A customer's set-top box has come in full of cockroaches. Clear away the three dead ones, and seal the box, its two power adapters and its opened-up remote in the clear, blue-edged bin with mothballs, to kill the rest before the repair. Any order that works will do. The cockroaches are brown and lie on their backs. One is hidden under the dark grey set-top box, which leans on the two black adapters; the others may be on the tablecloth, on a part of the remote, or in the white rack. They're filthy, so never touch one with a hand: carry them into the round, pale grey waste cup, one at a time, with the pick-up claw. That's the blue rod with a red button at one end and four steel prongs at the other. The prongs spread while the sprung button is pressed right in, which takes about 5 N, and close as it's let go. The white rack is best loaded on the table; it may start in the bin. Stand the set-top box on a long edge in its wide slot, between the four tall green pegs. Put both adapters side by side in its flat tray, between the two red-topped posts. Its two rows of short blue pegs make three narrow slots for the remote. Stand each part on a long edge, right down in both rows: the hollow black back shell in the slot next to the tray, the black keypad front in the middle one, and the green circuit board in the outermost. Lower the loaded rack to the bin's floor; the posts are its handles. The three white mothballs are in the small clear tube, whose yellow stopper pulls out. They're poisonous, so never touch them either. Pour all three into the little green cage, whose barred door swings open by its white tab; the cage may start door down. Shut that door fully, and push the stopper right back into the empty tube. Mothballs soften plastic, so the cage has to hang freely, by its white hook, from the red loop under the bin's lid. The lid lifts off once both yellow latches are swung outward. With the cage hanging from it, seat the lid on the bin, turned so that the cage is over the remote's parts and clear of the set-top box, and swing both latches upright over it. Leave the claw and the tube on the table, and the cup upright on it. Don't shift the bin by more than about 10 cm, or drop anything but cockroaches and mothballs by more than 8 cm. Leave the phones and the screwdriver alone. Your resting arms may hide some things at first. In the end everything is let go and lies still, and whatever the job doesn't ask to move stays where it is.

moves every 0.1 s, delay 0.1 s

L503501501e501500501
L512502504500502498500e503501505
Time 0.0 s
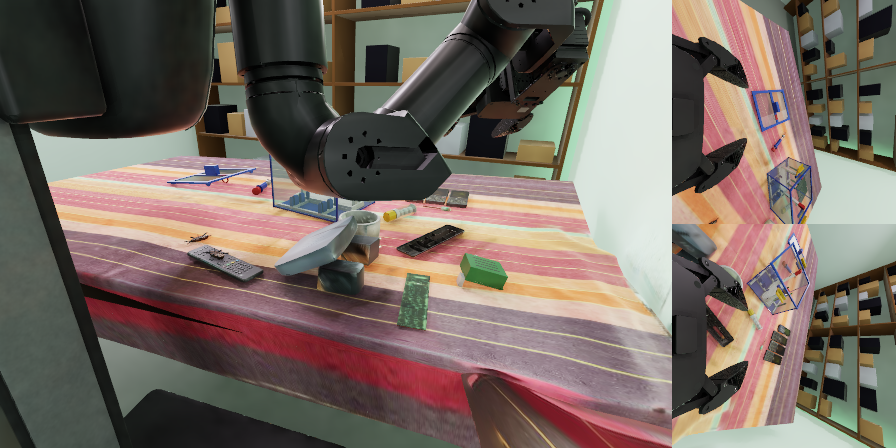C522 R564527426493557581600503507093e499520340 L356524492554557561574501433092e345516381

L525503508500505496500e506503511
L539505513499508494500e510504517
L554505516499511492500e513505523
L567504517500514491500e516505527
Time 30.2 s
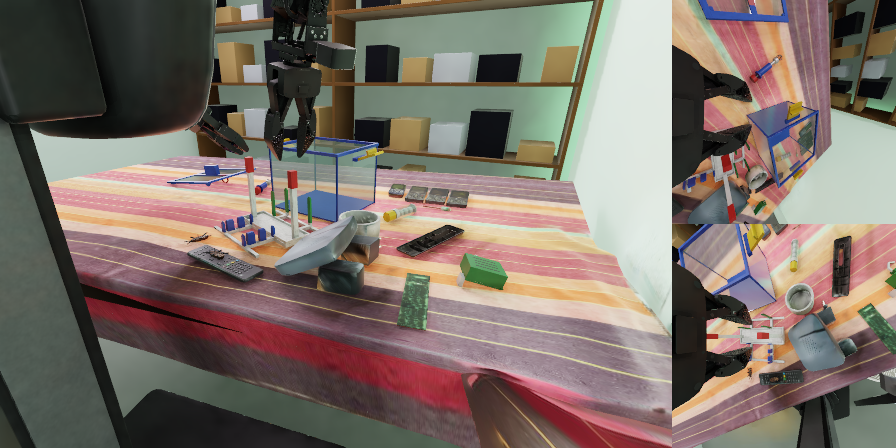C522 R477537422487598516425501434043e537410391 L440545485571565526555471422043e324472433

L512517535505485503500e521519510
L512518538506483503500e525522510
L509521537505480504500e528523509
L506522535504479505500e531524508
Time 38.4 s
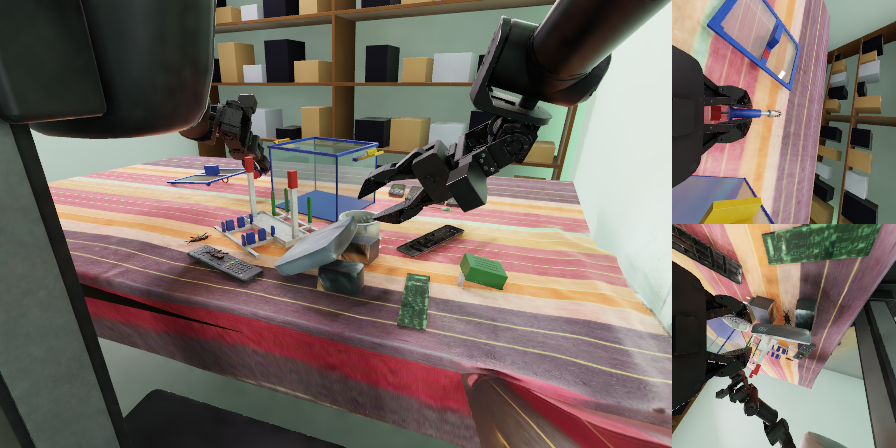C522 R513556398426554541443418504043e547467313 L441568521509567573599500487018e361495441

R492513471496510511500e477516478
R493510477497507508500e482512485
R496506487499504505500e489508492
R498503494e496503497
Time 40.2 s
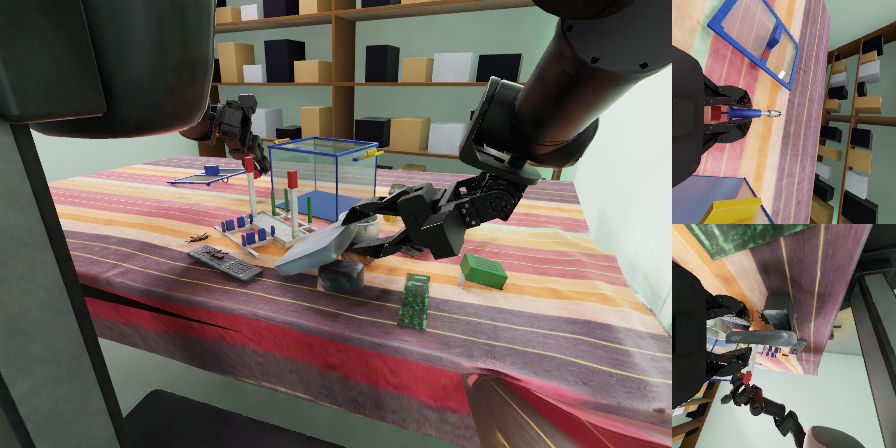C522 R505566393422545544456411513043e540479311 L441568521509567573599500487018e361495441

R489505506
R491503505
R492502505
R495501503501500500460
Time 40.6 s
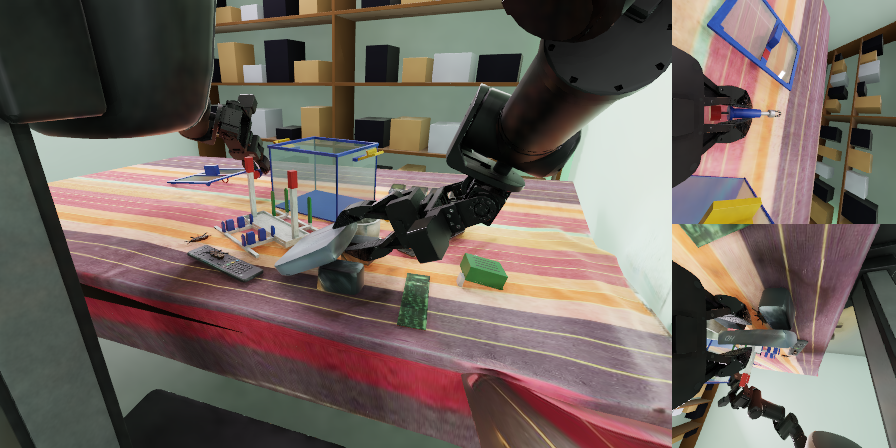C522 R501568395422545544456411513043e539482312 L441568521509567573599500487018e361495441

R497500501501500500460
R499500500500500500466
R500501500500500500470
R501501500500500500470
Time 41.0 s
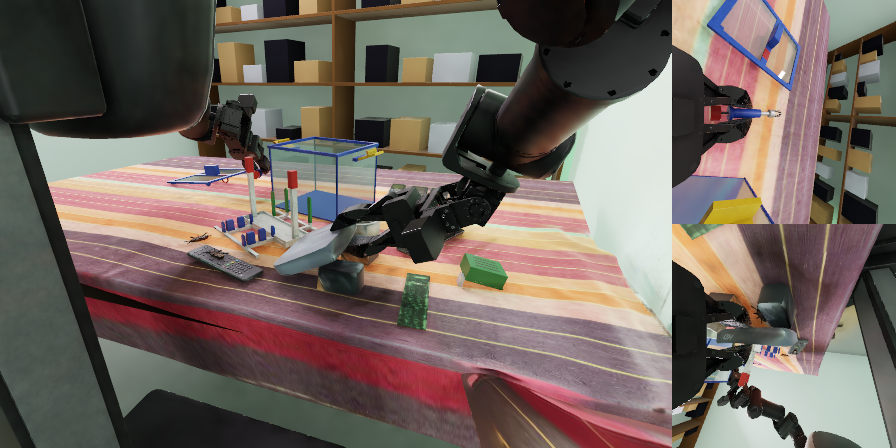C522 R500568396422544544456411512031e539482312 L441568521509567573599500487018e361495441

R501501500500500500470
R501495500
R501489500
R500484501
R499484501
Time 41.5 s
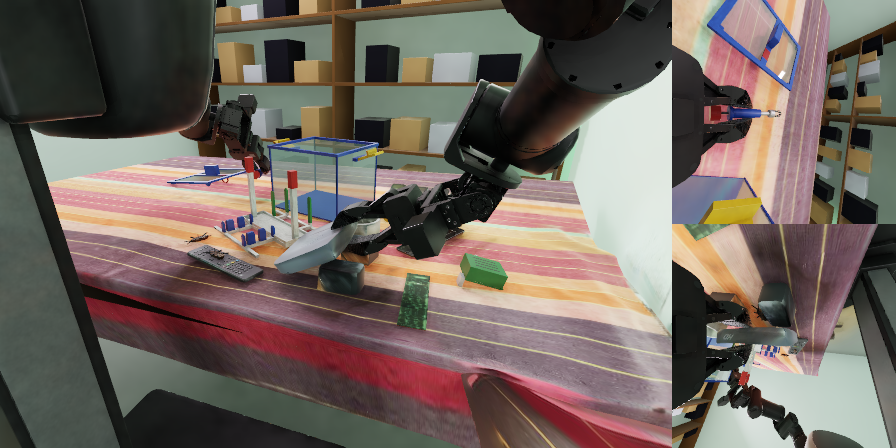C522 R500566395422545544456411513031e539481311 L441568521509567573599500487018e361495441

R499484501
R499483501
R500482501
R500483501
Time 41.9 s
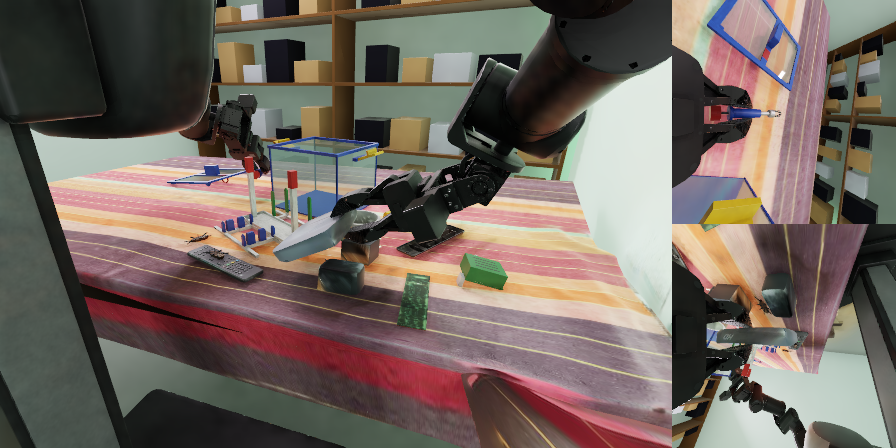C522 R500560396422545544456411513031e539479309 L441568521509567573599500487018e361495441

R500483501
R499482501
R499482501
R499483501
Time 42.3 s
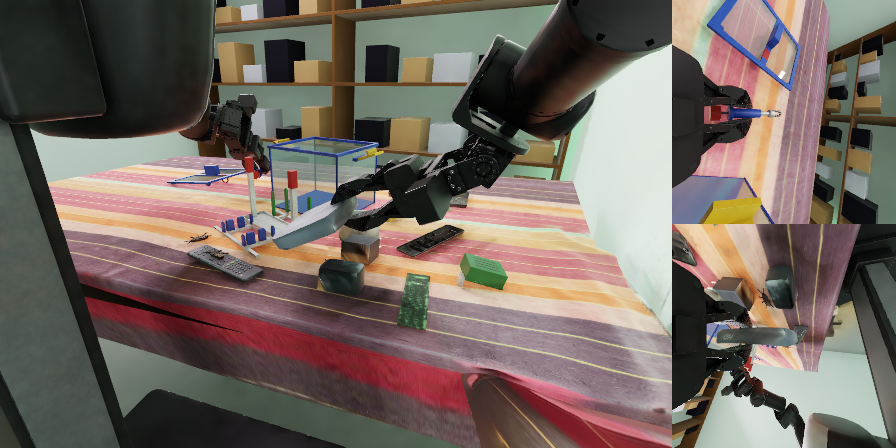C522 R500554395422545544456411513031e540476307 L441568521509567573599500487018e361495441

R500483501
R500486501
R499485502
R499484501
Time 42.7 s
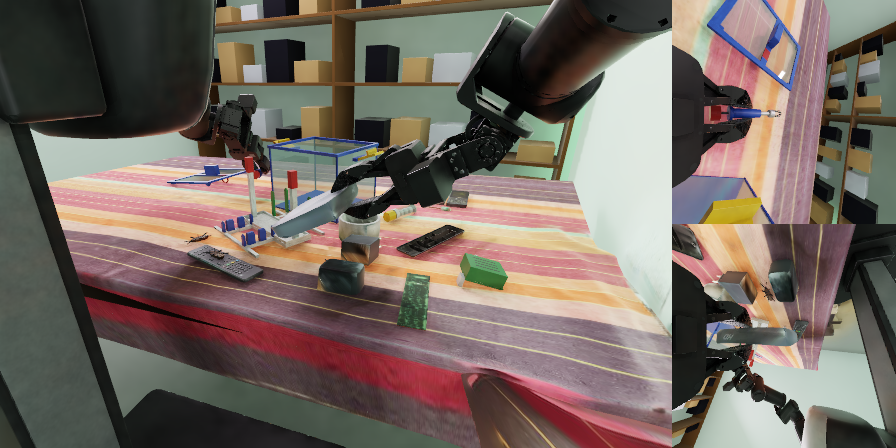C522 R500549395422545543455411513031e539474306 L441568521509567573599500487018e361495441

R499482501
R500483501
R499485501
R499491501
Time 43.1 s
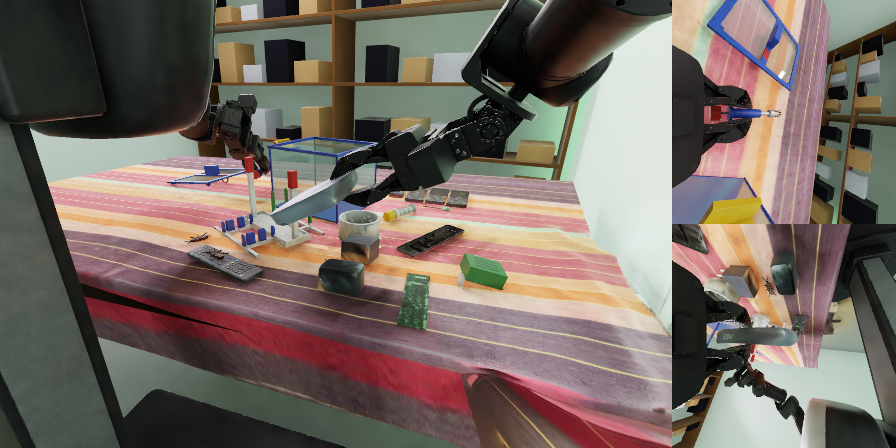C522 R500543395422545543456411513031e539473305 L441568521509567573599500487018e361495441

R499496501
R499498501
R499498501
R499498501
R499497501
R499497501
R499498501
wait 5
R501499502500499499490e503498502
R503498505500496495490e510493508
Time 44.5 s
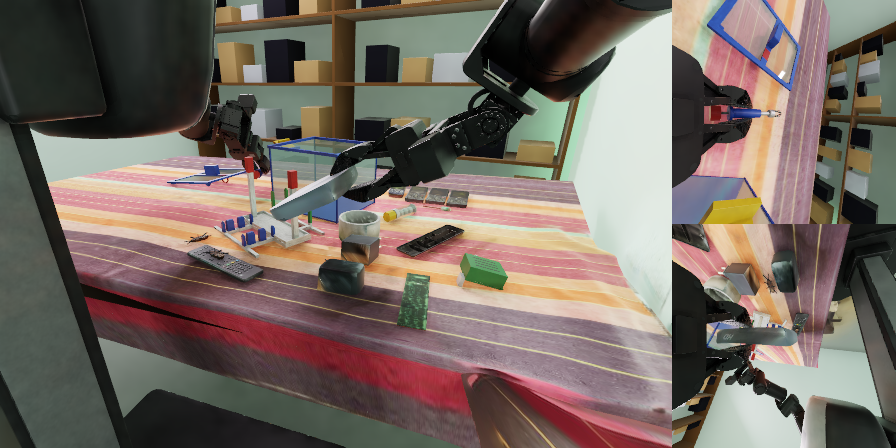C522 R500542396422545544456411512031e540472305 L441568521509567573599500487018e361495441

R506497510500492490490e519486517
R508495516501488486490e526479526
R509493520501485483490e531473535
R508491523501483480490e532467543
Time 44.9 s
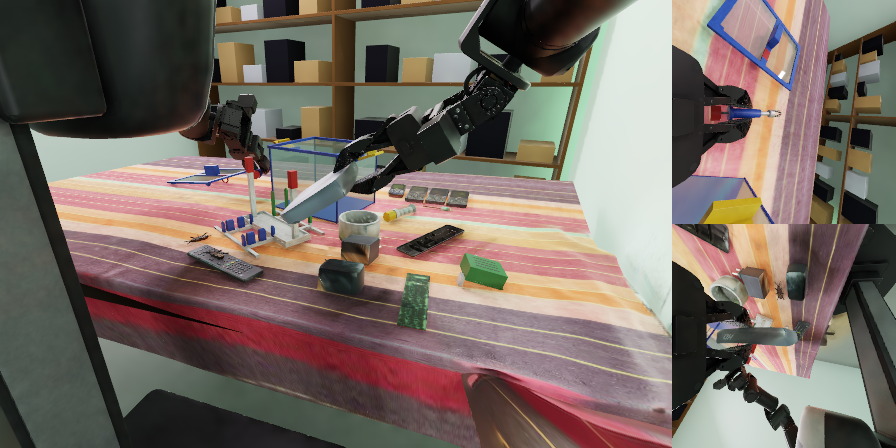C522 R502541400425557534442419506031e547466313 L441568521509567573599500487018e361495441

R506490526502481478490e530462550
R502489527503479477490e525459556
R499488527503479476490e519457559
R495489525503479477490e511457560
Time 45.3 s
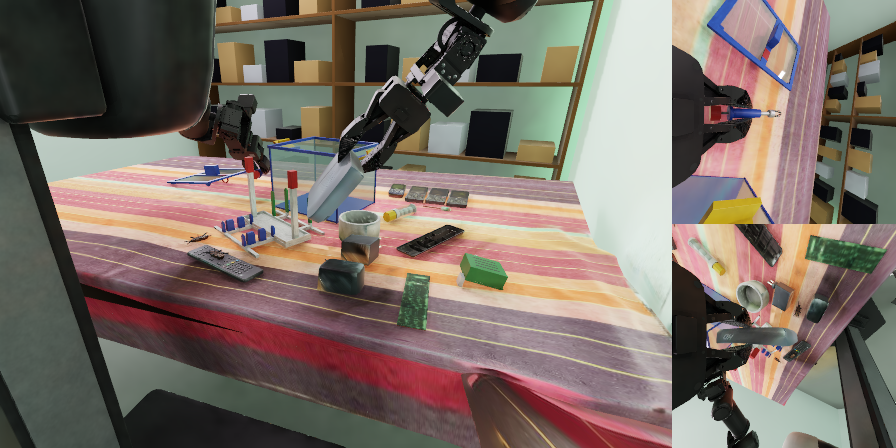C522 R505537410439578517420441486031e557451333 L441568521509567573599500487018e361495441

R491490522503480479490e504458559
R492491518503482480490e498460554
R491492516503483482490e493466548
R491493513503486485490e491473540
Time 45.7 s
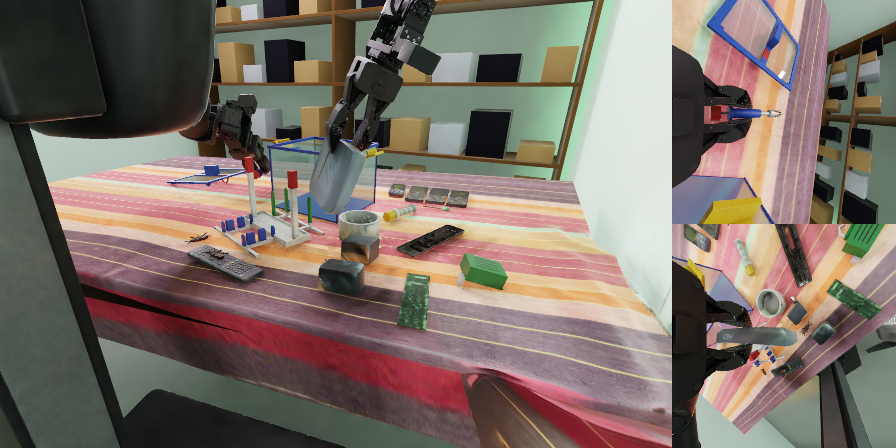C522 R501534418461592507414467462031e559435355 L441568521509567573599500487018e361495441

R492495510503490490490e491480529
R496498505502494494490e494488517
R500499503501497497490e497495507
hold
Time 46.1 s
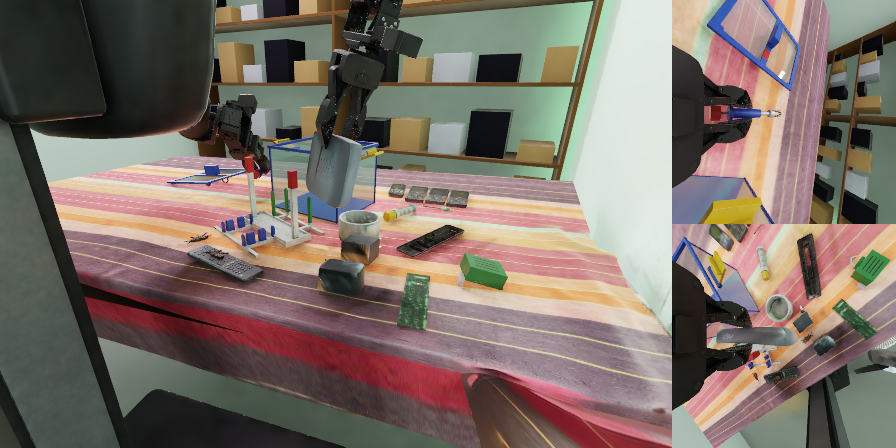C522 R499532421472596506416478451031e556428365 L441568521509567573599500487018e361495441

R501500502
R502501502
R502501502
R502500502
R502500502
R502500502
R502500503
R502500503
R501500502
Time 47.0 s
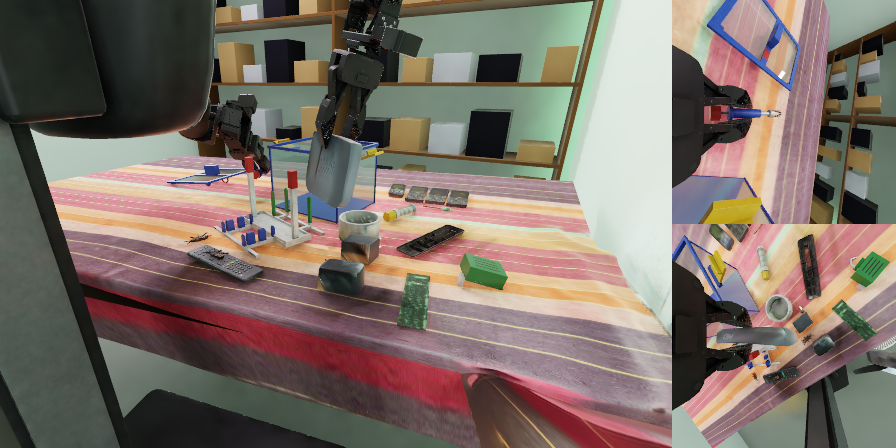C522 R499532421472596506416479450031e556427366 L441568521509567573599500487018e361495441

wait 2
R500500505501500499490e498497505
R496499514502498497490e493491518
R490499526503496494490e486485534
R481499537504494493490e477481547
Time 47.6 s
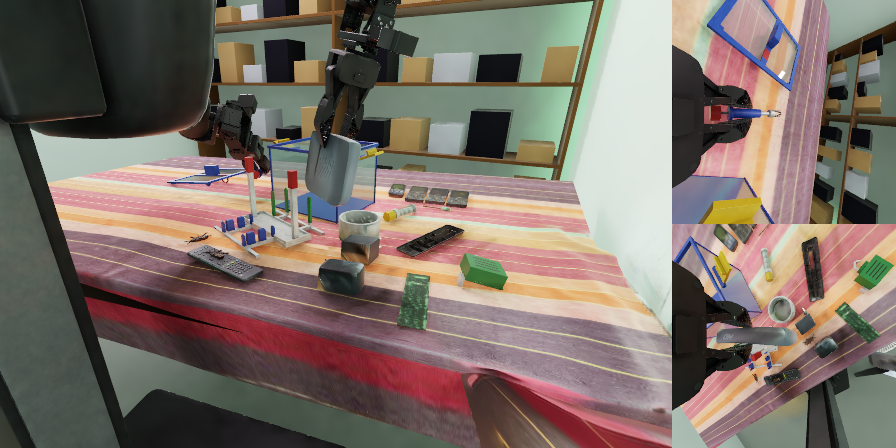C522 R497532424475597507416482448031e554425371 L441568521509567573599500487018e361495441

R471499542505493493490e469480554
R463501542506492493490e462482555
R457503537506492493490e458486552
R456505530505492495490e458491545
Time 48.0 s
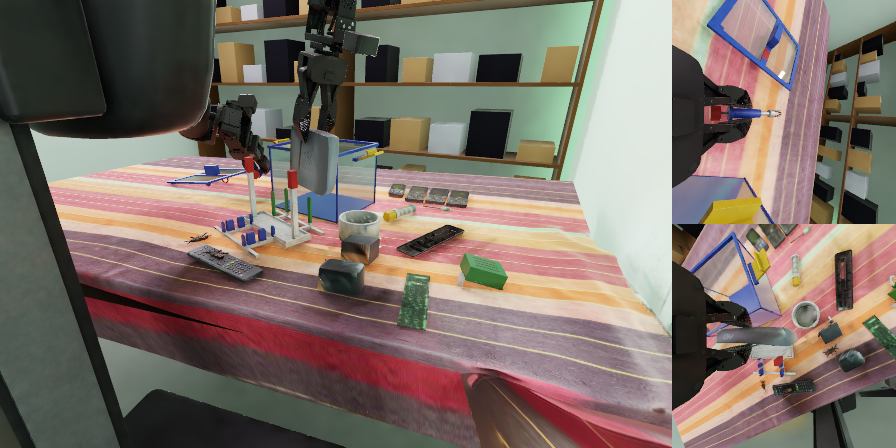C522 R485532440483598512421494440031e542418390 L441568521509567573599500487018e361495441

R461505522504493497490e465495534
R475504513502496498490e477498521
R490502506e490500509
R499500503
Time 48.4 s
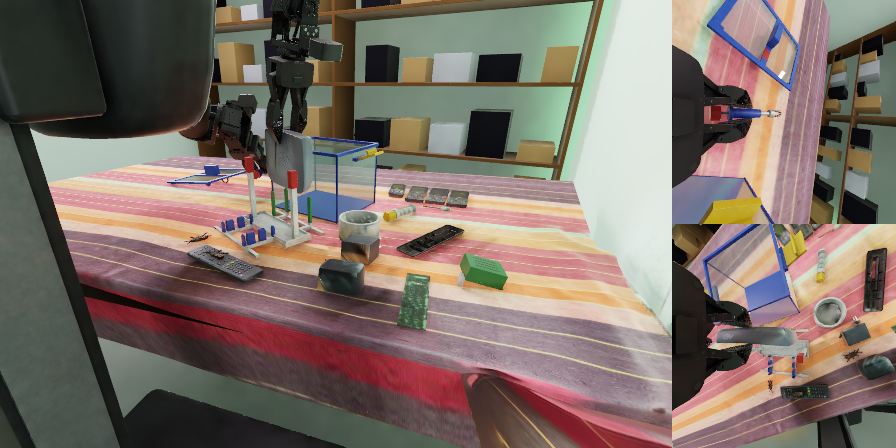C522 R472533447486598515425499433031e529415402 L441568521509567573599500487018e361495441

R501499502
R500500502
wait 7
R500505501
R499510501
R499513500
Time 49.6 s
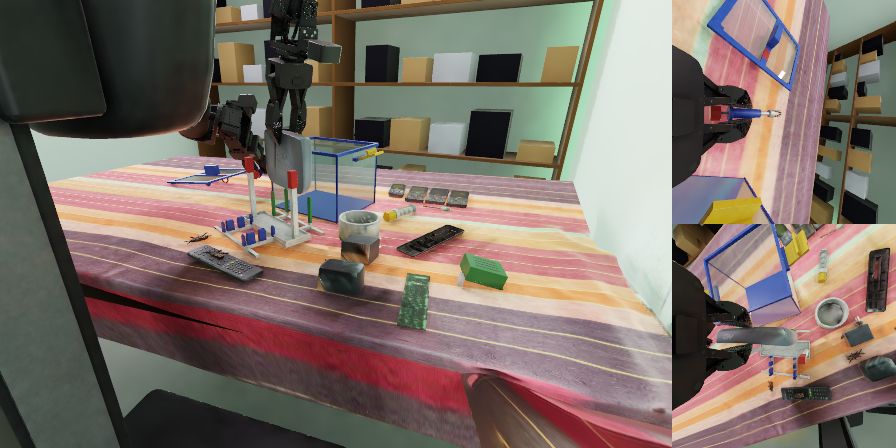C522 R471534449486598515425500433031e529416403 L441568521509567573599500487018e361495441

R501514499
R502513499
R501513499
R501514499
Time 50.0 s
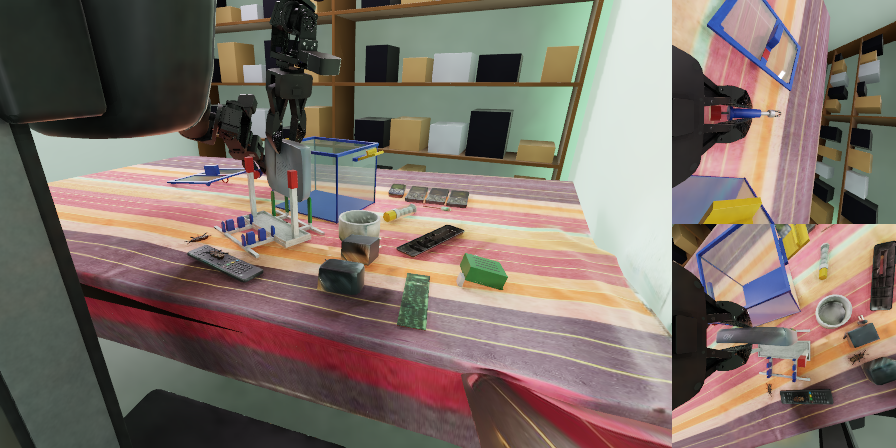C522 R471539449486598515426500433031e529419405 L441568521509567573599500487018e361495441

R501516499
R501516499
R501516498
R501511499
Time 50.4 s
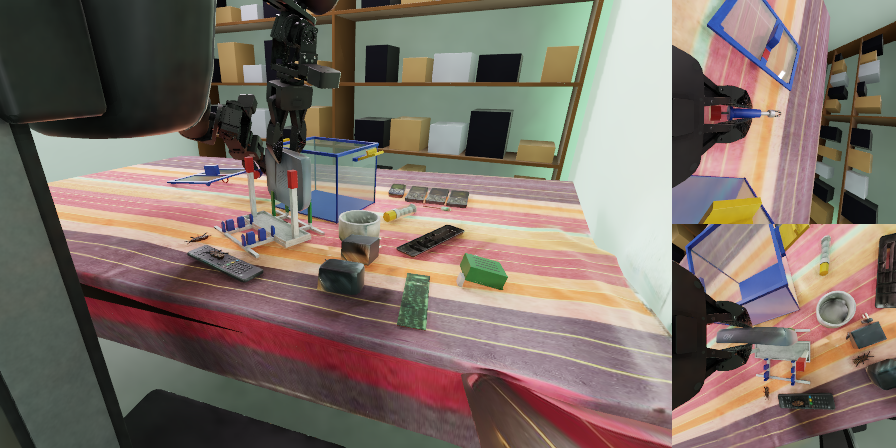C522 R471545449486598515426500433031e528423407 L441568521509567573599500487018e361495441

R501511498
R501513500
R502516499
R501517498
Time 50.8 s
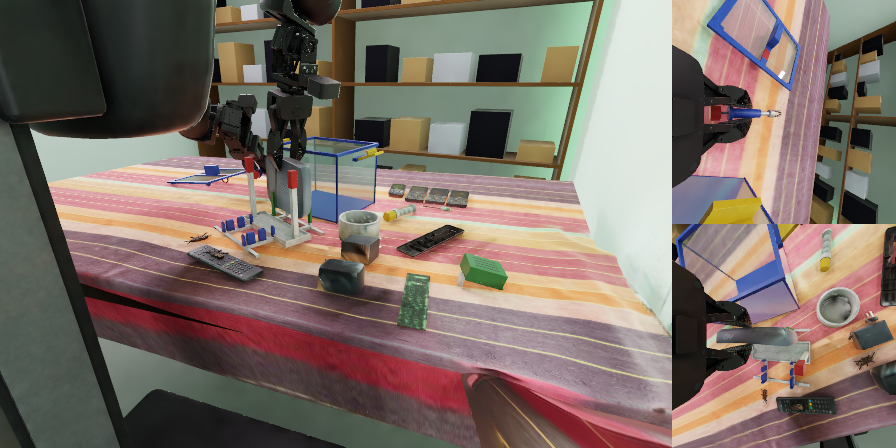C522 R471549449486598515426500433031e528426408 L441568521509567573599500487018e361495441

R501511498
R501506498
R501503500
R501504499
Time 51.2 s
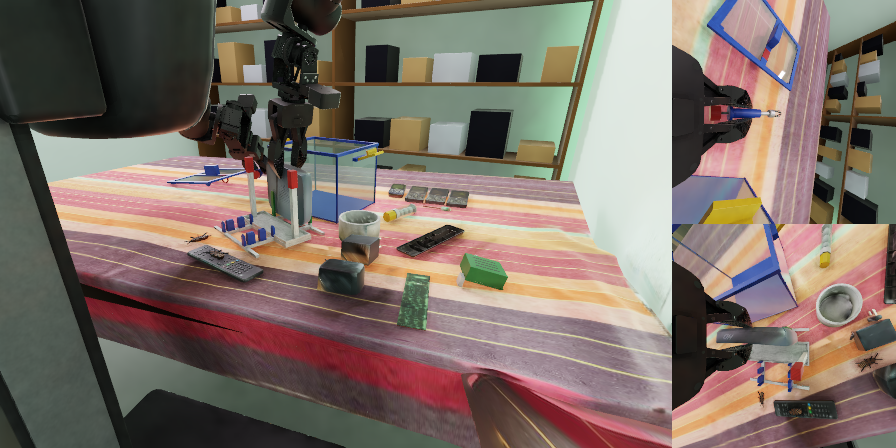C522 R471553449486598515425500433031e528428409 L441568521509567573599500487018e361495441

R501505499
R501505499
R501504499
R501503499500500501514
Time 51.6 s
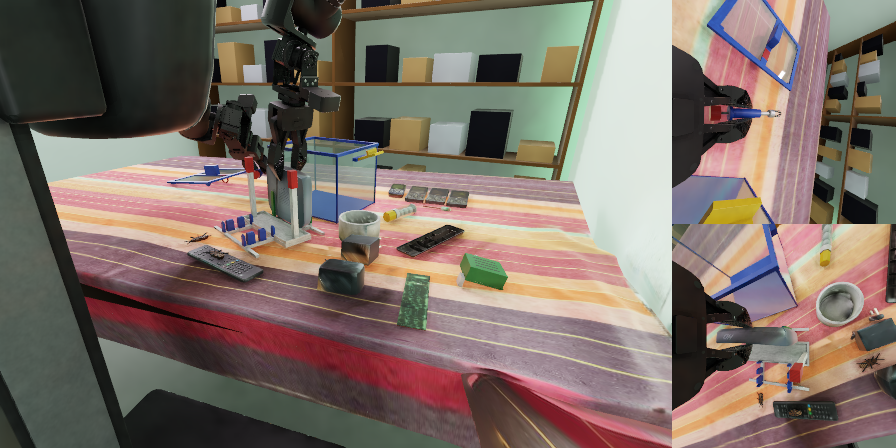C522 R471554448486598515425500433031e528429410 L441568521509567573599500487018e361495441

R501502500500500500512
R502501499499500500510
R501501497
R501501498
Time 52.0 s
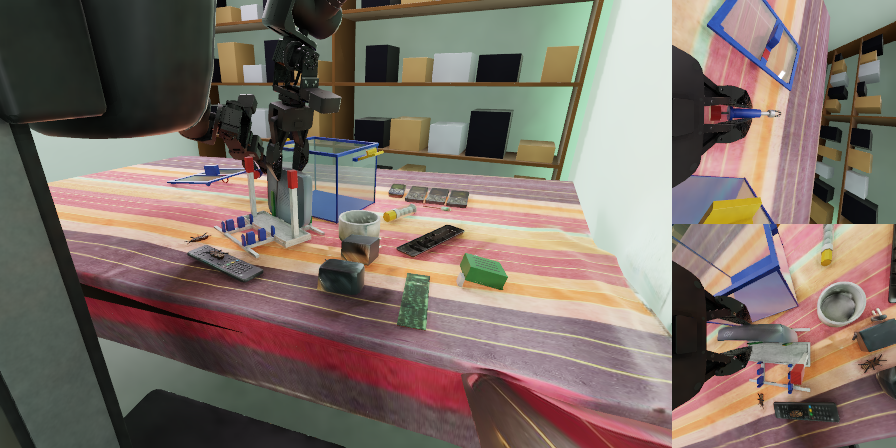C522 R471554449486598515426499433041e528429410 L441568521509567573599500487018e361495441

R501501498
R501501498
R502496497
R503490496
R503485496
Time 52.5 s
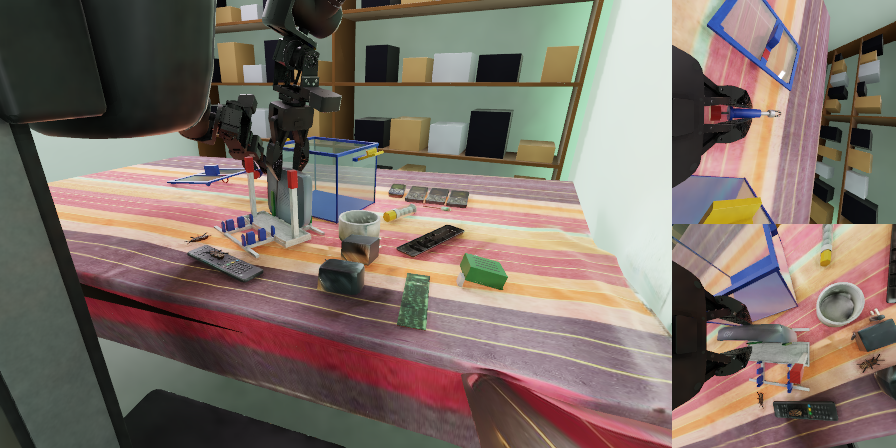C522 R471554448486598515426499433041e528429409 L441568521509567573599500487018e361495441

R502488498
R502488498
R502487496
R502485497
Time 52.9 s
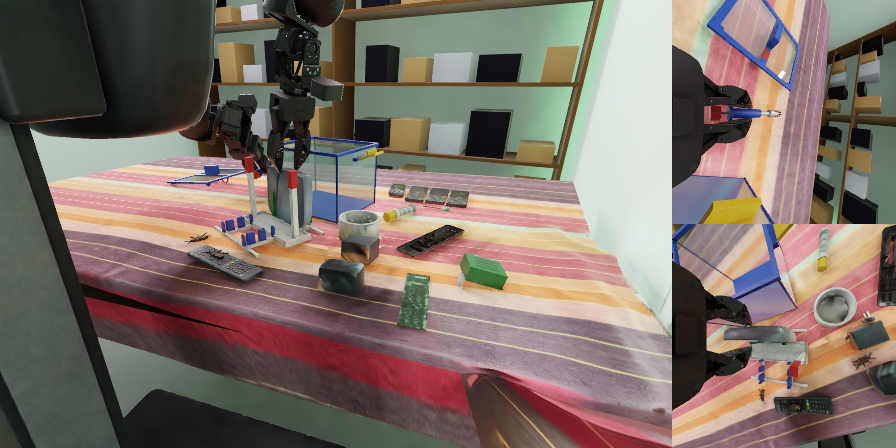C522 R472549448486598515426499433041e529425407 L441568521509567573599500487018e361495441

R502488498
R502490498500500500460
R502490497500500500460
R501493498500500500468
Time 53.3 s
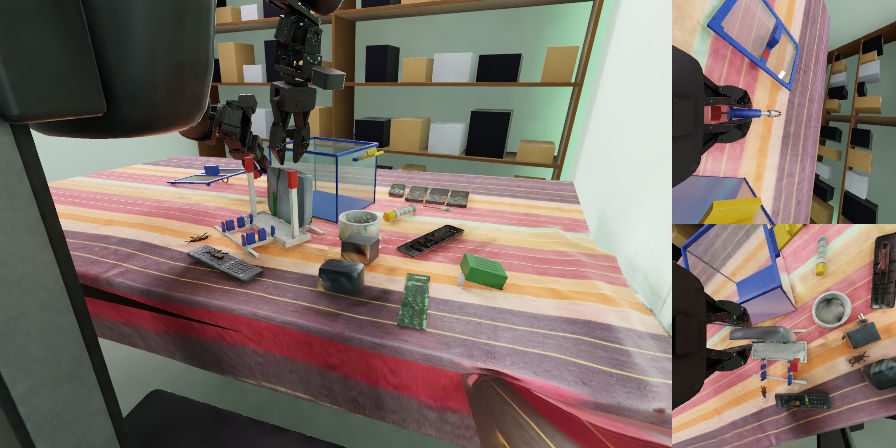C522 R473544447486598515426499433022e530422405 L441568521509567573599500487018e361495441

R500497500500500500488
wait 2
L499500500e498500500
L499500500501501500490e497501499
L497500500502502500490e494502497
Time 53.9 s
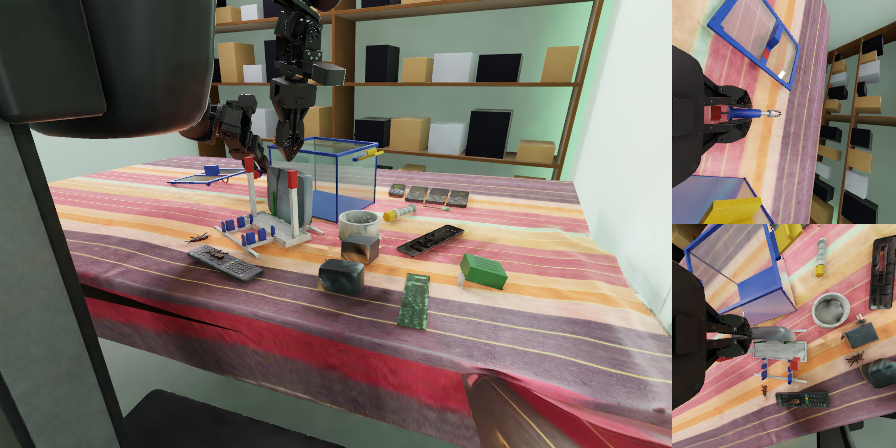C522 R473543447486598515426499433000e530421405 L441568521510567574599500486018e361495440

L495501500503503500490e491504494
L493501499504504501490e489505492
L492501498505505501490e487506491
L491500497506506501490e484506489
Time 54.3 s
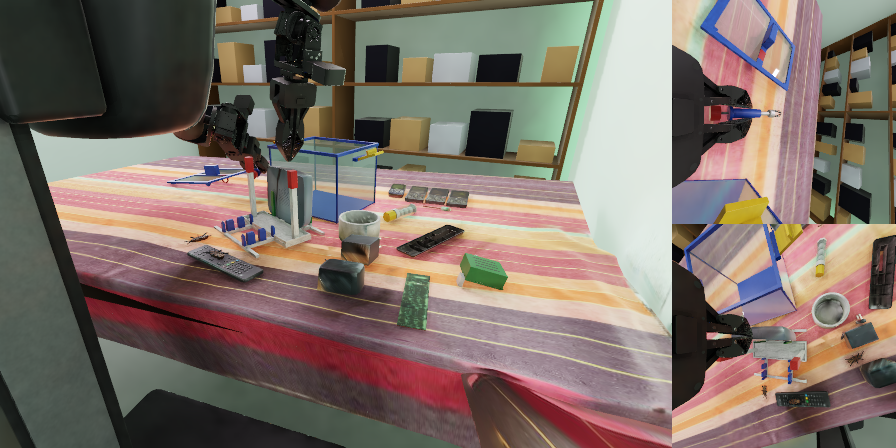C522 R473543447486598515426499433000e530421405 L440567521513563577598502482018e358496438

L489500496507507502490e482506487
L488499494508508503490e481506486
L487498493509508503490e479506484
L486497491510509504490e478505483
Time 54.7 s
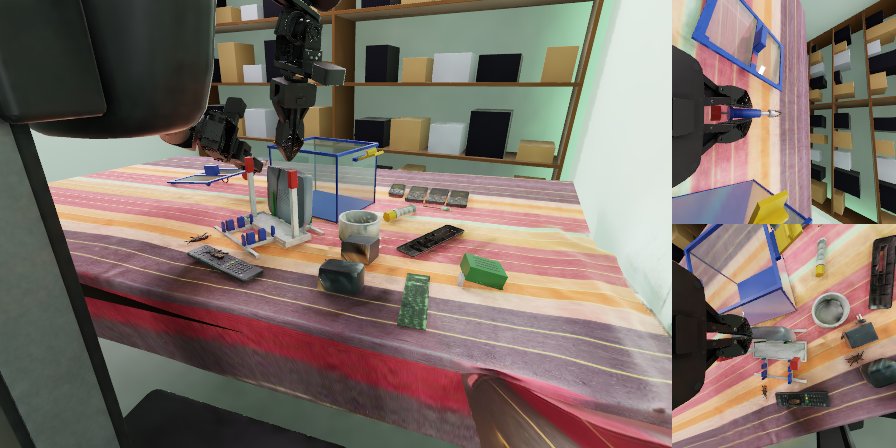C522 R473543447486598515426499433000e530421405 L436566520520554582595508471018e351498433

L485496489510510505490e477504481
L485495487510511506490e475502480
L484493486511511507490e475501480
L484493483511512509490e474499479
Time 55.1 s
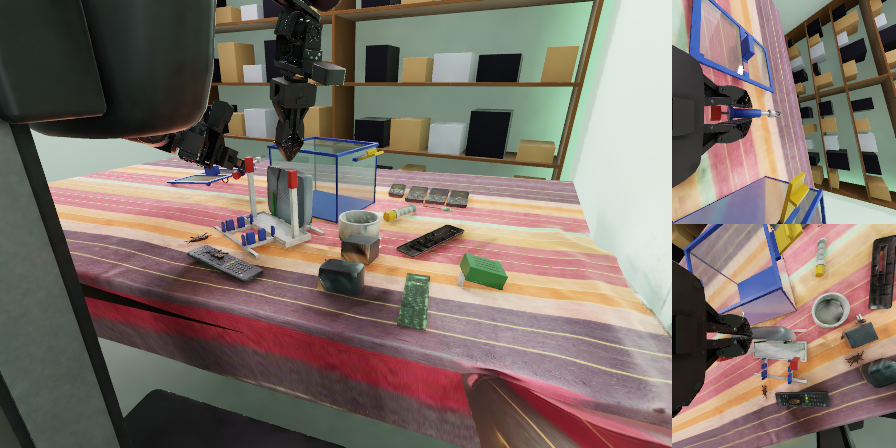C522 R473543447486598515426499433000e530421405 L432563516530542586589521459018e342500426

L485493480511513510490e474497479
L485491478512514511490e473494479
L486491476512515512490e473492479
L487492474512515513490e474490479
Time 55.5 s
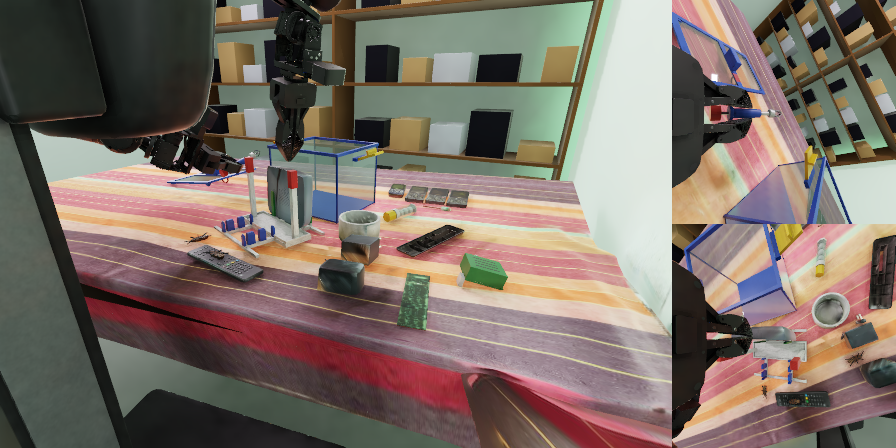C522 R473543447486598515426499433000e530421405 L427558508542532585574542448018e332498418

L488492472512515514490e475488480
L489492470512516515490e476486481
L490492469512517516490e476483483
L491493468512516517490e478482485
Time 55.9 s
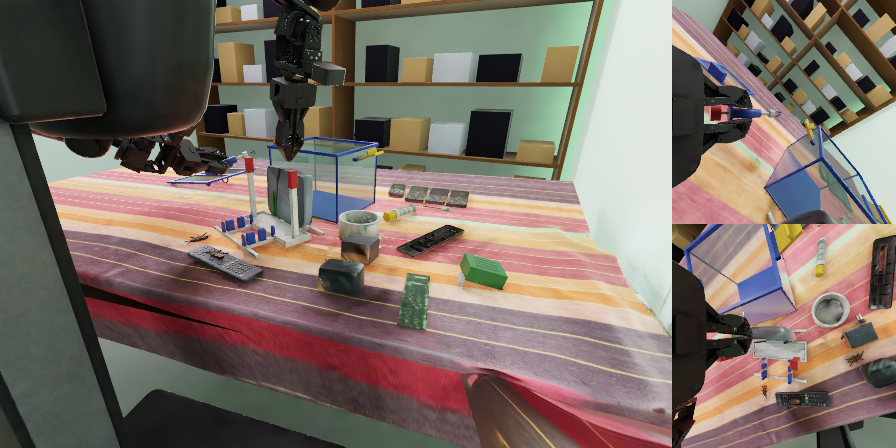C522 R473543447486598515426499433000e530421405 L424554497555526579550566443018e322493410

L492494467512516517490e480481486
L494494466512517517490e481480488
L494495467512517517490e482478490
L495494468512516517490e484478493
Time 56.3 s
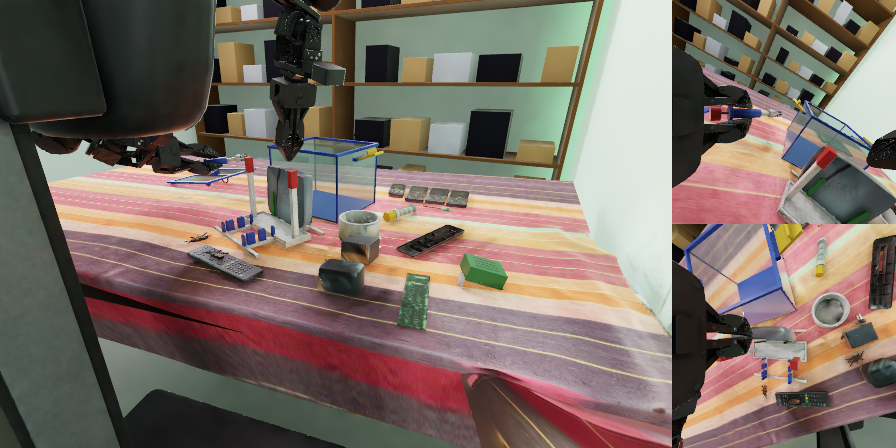C522 R473543447486598515426499433000e530421405 L422551484567528569517584449018e314486405

L497495468511515517490e486478494
L499494468511515516490e488479496
L499493470511515515490e489479498
L499494472511515514490e491479500
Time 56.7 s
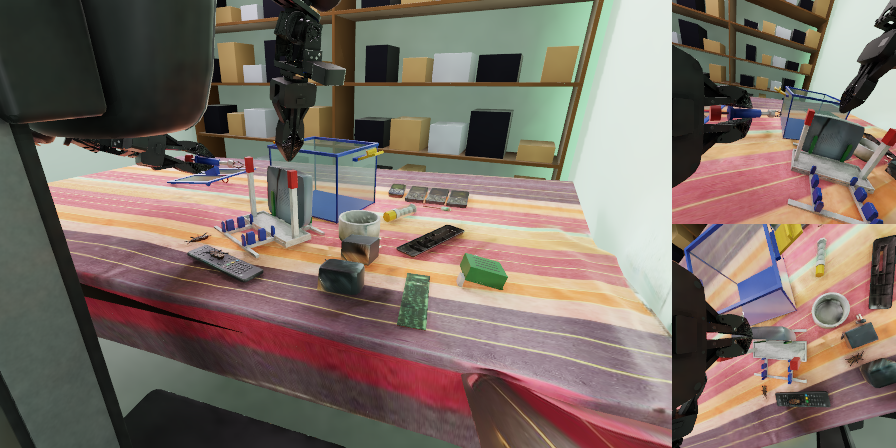C522 R473543447486598515426499433000e530421405 L422549471574534558486592464018e309478403

L501493473511514513490e493481501
L502493474511513512490e494483502
L503492476510512510490e495484503
L503493478509511509490e496485504
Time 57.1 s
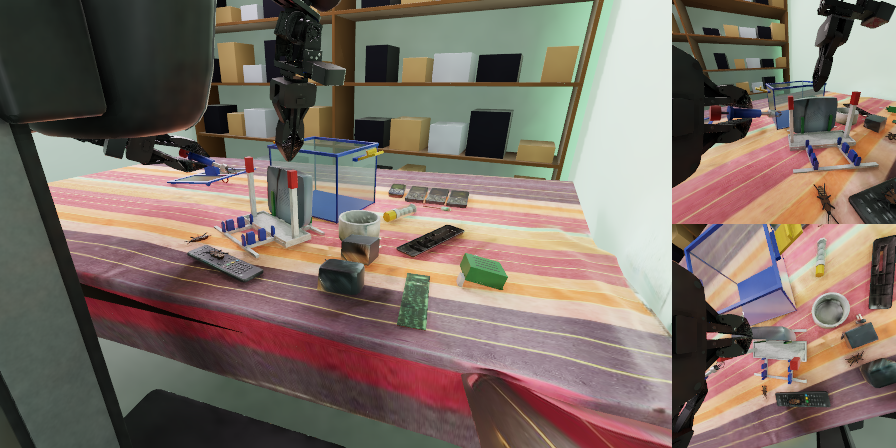C522 R473543447486598515426499433000e530421405 L422546460578539549464592485018e306470403

L504493480508510508490e497487504
L504493482507509507490e498489504
L503493485507507505490e499490504
L503494488506506504490e499492504
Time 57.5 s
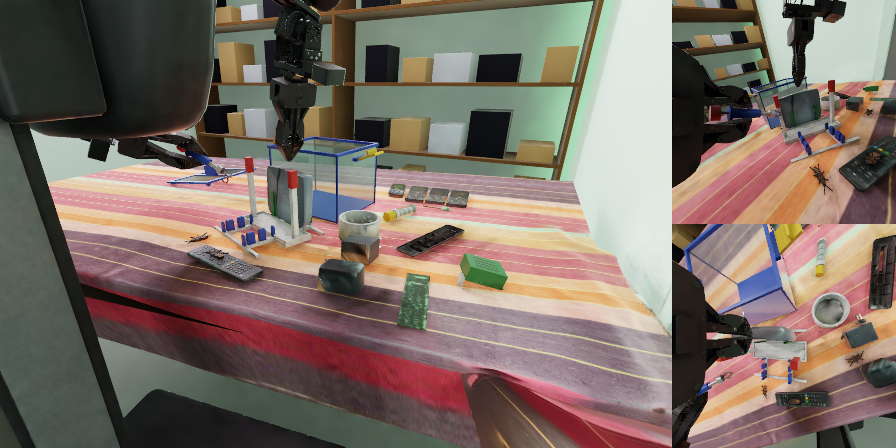C522 R473543447486598515426499433000e530421405 L424542453580542543453588501018e305465405

L503496489504505504490e499494503
L502497492503504503490e500495502
L501498495502502501490e500497502
L500500497e500499501
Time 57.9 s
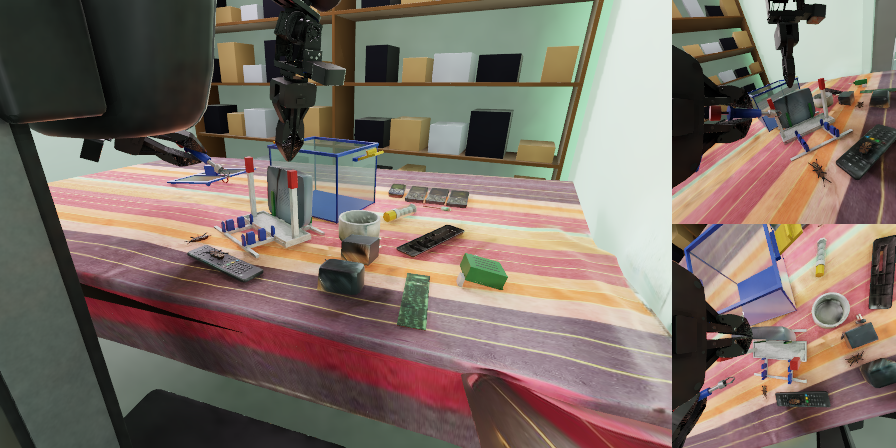C522 R473543447486598515426499433000e530421405 L425541450580543541449586510018e305463406

hold
hold
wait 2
L499500501501501501490e500497503
L496500504506505504490e501490509
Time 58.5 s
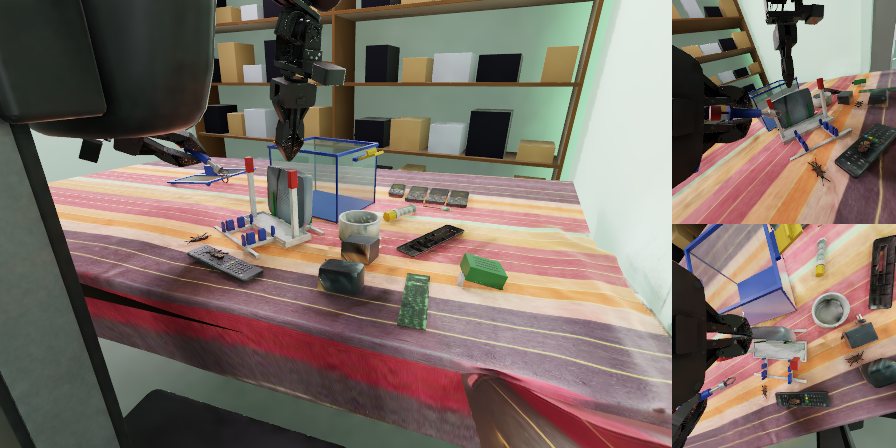C522 R473543447486598515426499433000e530421405 L425541449581543540449585510018e305462407

L492499507513511508490e502481516
L489500508518516511490e505472524
L489500507522522513490e509466530
L493500504525528514490e516461539
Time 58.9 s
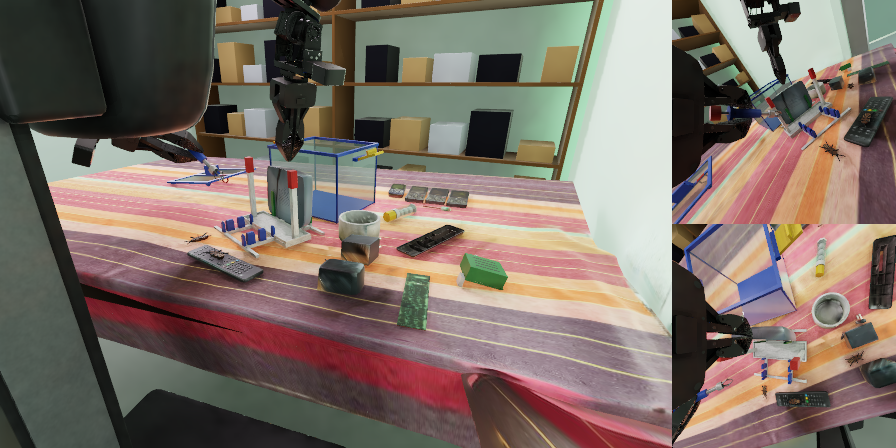C522 R473543447486598515426499433000e530421405 L422540451582545535444575536018e307454414

L499501498527534515490e525459545
L504503490527539514490e533461547
L508506482526544513490e542464548
L510511475524547512490e550469547
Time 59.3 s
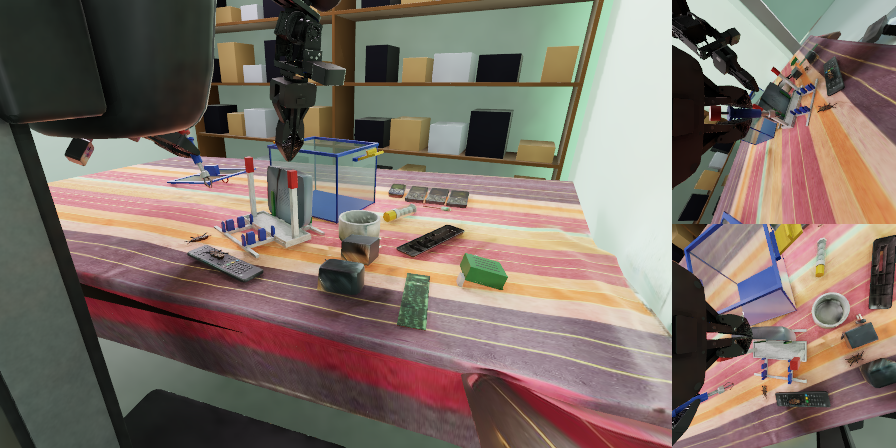C522 R473543447486598515426499433000e530421405 L423540448584553510464541584018e317439431

L510515469522548511490e556475544
L509517465520548509490e559482539
L508518464517547507490e560488533
L506519466513543505490e559494527
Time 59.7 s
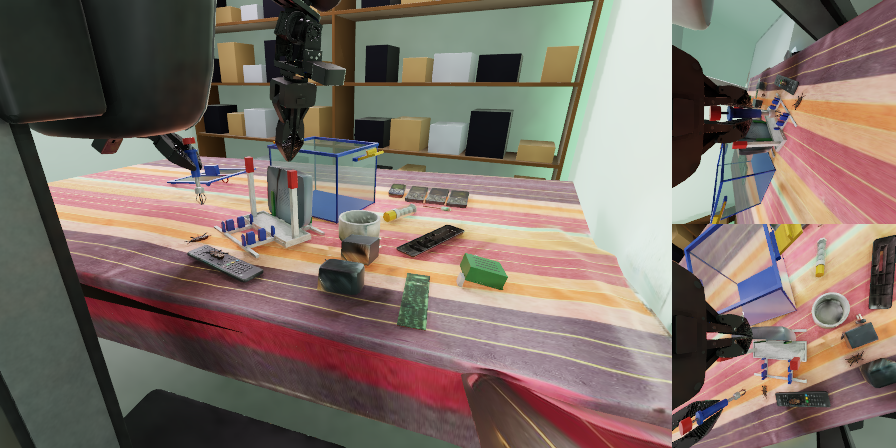C522 R473543447486598515426499433000e530421405 L426546434570566474526511596018e338429447

L504517470510538503490e554499521
L503515474508531502490e545501515
L503511481506523501490e534502509
L503507489503514500490e521502505
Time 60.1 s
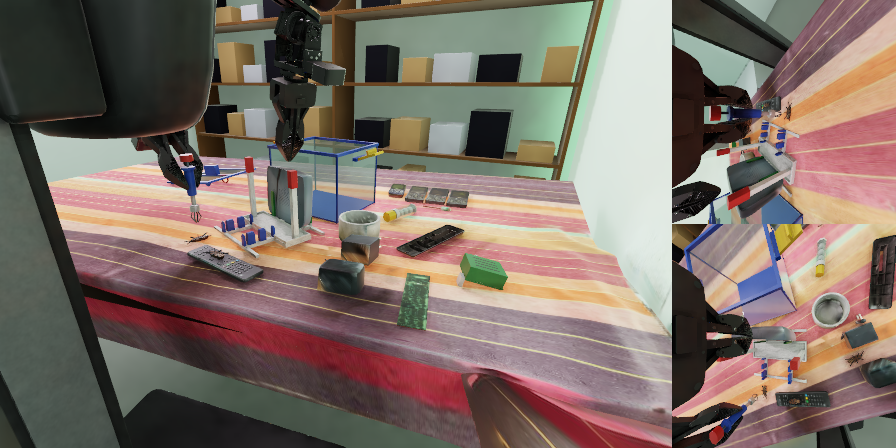C522 R473543447486598515426499433000e530421405 L427552422548574453569501573018e357428455

L502503497501505500490e509502502
hold
hold
hold
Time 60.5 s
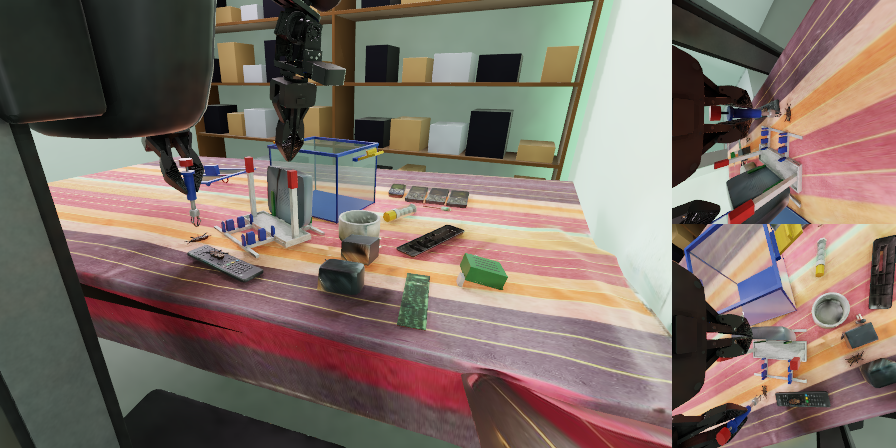C522 R473543447486598515426499433000e531422405 L427553420544575451574500567018e362429456

hold
R484502491498501505500e502505500
R445503471493502517500e506516501
R405498449487504531500e510529502
R391485439484506537500e512537501
R405475446485507533500e511535499
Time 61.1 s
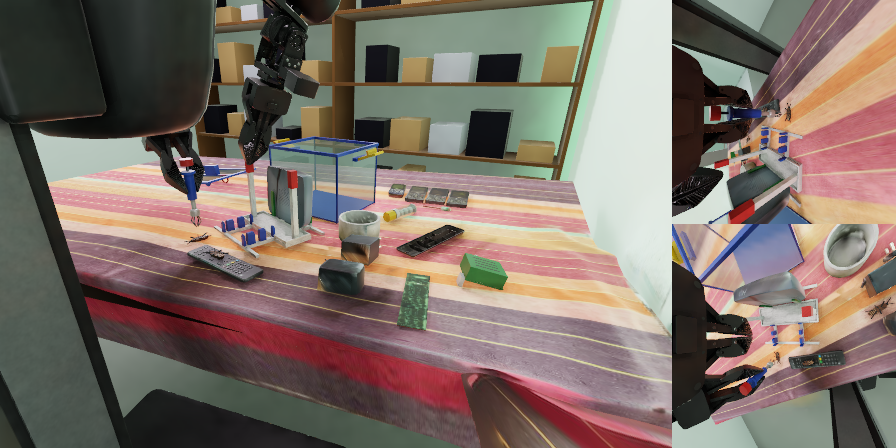C522 R447542434458591505427470439000e533428405 L427553420544575451574500567018e362429456

R438477465490505522500e507525499
R475489485496502510500e503512499
R495497497
hold
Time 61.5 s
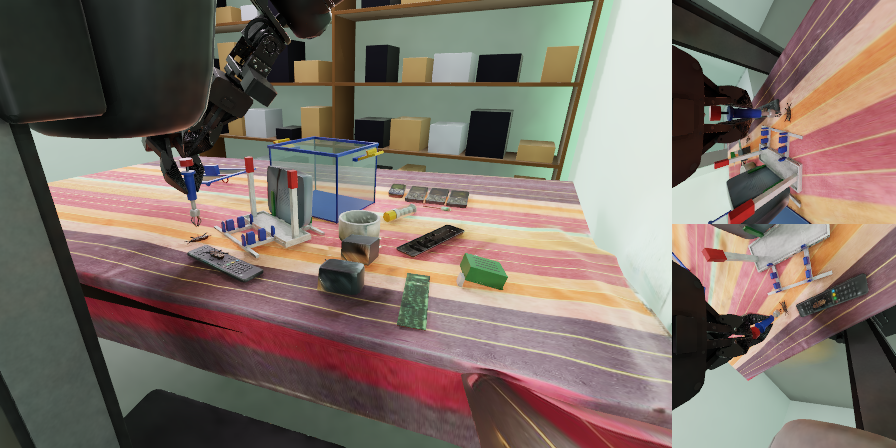C522 R426535422436577498435445447000e535437405 L427553420544575451574500567018e362429456

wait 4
R499503500
R499505501
R499504501
R500504501
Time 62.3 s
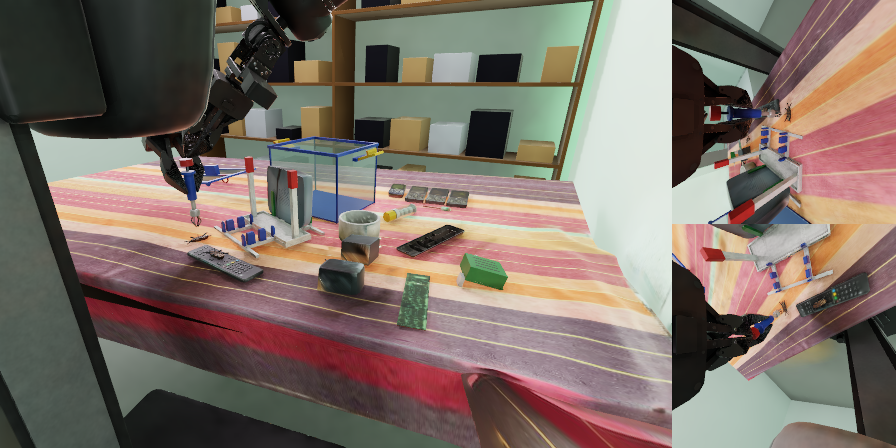C522 R426536422436577498435444448000e535437405 L427553420544575451574500567018e362429456

R500504500
R500506500
R500507500
R501507500
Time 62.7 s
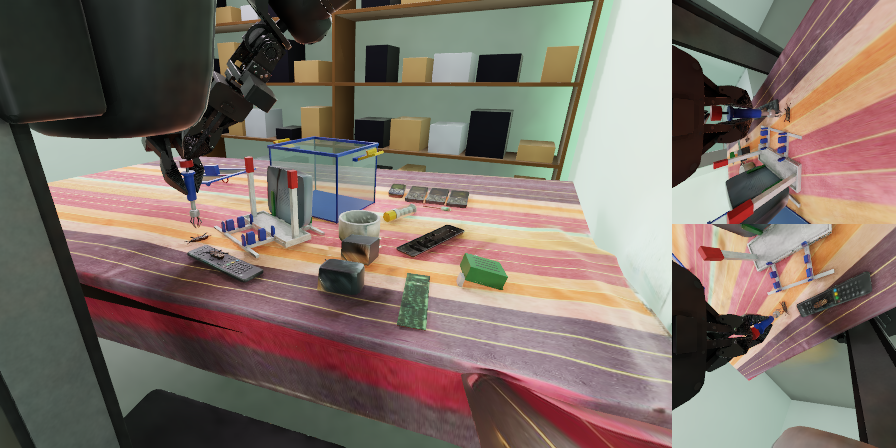C522 R425537422435576498436444448000e535438406 L427554421544576451574500567018e362429456

R501507499
R501507499
R501506499
R502504500
